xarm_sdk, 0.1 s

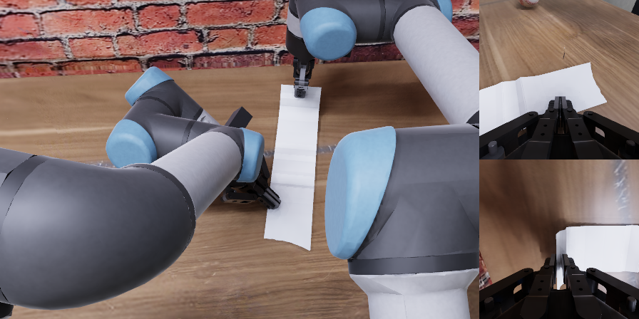R 868 -154 65, 5 -1 -100, -96 26 -5, 8. L 637 -58 22, -42 -67 -61, -84 54 -1, 1. Camera 93 60 799, 63 -8 -77, -12 -99 0
right.set_servo_cartesian([867.8, -154.4, 64.5, -177.0, 0.3, -105.0])
right.set_gripper_position(81)
left.set_servo_cartesian([637.0, -57.8, 22.2, -179.3, -52.2, -123.5])
left.set_gripper_position(11)

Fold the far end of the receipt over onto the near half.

right.set_servo_cartesian([870.6, -155.3, 60.6, -176.0, 0.0, -105.0])
right.set_gripper_position(0)
left.set_servo_cartesian([637.2, -57.6, 22.2, -179.3, -52.2, -123.4])
left.set_gripper_position(0)
